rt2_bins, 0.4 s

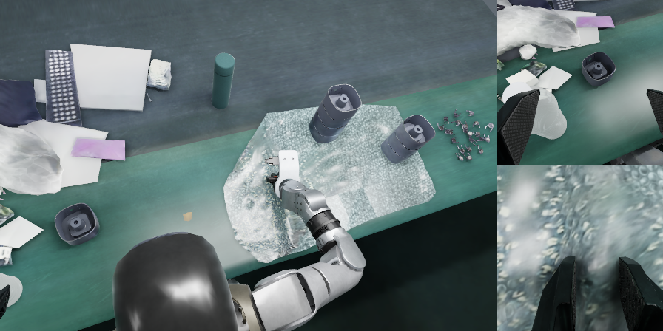R 299 -321 17, 61 -18 -77, -25 -97 3, 26. L 162 283 272, 76 -29 -58, -35 -94 0, 82. Camera 2 -4 865, 37 -26 -89, -32 -94 14

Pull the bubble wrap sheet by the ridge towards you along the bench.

0 132 162 129 128 129 130 255 128 128 128 128 128 128 0
